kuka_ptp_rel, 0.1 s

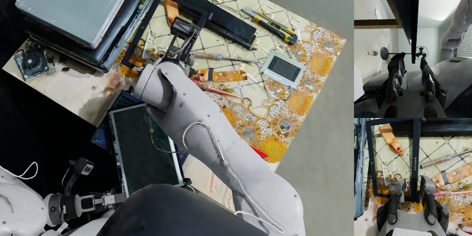R joints 4 -115 -17 -47 46 57 7, 522 228 49, 66 20 -73, 14 -98 -14, 36. L joints 55 -12 35 -120 14 -49 59, 123 160 23, 66 -75 -1, 1 -1 100, 37. Camera 179 30 843, 23 14 -96, 52 -85 0

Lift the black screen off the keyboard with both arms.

R: PTP_REL {A1 0.63, A2 7.90, A3 3.08, A4 -10.87, A5 2.33, A6 -1.27, A7 -2.65}
R: GRIP(35.7)
L: PTP_REL {A1 -0.44, A2 -0.67, A3 -0.21, A4 -0.28, A5 -1.06, A6 0.62, A7 -0.61}
L: GRIP(36.5)
